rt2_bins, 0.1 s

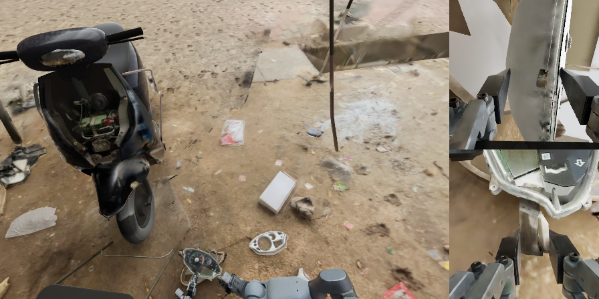R 335 148 62, 33 53 -78, 85 -52 1, 24. L 364 284 70, 93 -24 -27, 26 -7 96, 48. Camera 107 134 1439, 65 -2 -76, -3 -100 0

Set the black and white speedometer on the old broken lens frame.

0 128 128 127 128 128 128 255 128 128 127 128 128 128 211
